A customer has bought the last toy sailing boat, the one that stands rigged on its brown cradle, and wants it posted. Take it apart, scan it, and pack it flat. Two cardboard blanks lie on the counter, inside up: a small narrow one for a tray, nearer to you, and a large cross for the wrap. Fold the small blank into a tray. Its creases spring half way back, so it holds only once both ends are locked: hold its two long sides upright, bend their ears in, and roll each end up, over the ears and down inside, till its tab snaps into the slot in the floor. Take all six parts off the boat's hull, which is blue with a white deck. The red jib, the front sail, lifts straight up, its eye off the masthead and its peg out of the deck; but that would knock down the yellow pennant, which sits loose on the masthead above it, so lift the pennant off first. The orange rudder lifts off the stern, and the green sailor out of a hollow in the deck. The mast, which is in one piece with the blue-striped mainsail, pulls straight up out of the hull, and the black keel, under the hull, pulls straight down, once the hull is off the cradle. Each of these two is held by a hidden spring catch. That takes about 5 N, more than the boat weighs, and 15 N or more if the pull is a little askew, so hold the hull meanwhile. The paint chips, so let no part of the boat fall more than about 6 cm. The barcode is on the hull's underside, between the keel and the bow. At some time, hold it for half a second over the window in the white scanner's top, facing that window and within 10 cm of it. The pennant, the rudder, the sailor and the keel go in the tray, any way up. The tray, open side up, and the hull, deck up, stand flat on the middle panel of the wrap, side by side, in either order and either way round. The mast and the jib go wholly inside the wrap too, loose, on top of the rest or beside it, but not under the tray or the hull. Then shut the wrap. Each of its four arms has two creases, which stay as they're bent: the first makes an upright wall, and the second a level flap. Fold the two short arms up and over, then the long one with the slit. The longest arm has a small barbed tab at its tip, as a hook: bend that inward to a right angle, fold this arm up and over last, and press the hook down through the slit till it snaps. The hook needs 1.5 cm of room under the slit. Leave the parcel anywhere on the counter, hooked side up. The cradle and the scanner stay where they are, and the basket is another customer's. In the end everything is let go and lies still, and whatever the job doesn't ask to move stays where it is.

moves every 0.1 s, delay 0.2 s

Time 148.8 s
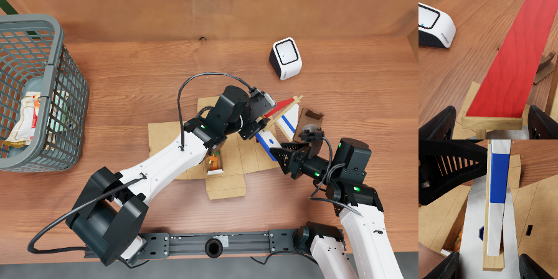C571 R543663298431546557572552545044 L535657323571554545552502415053

L500501499500500501492
hold
L499502499
hold
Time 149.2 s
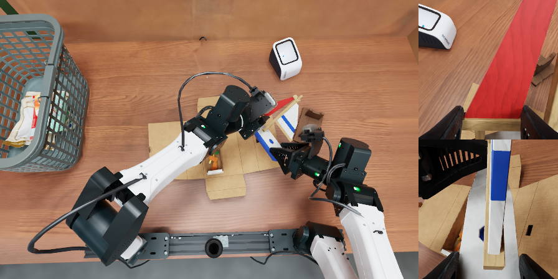C571 R543663298431546557572552545044 L536657324571554545552502415041

L499501499499501500506
hold
L501497501
L503494502
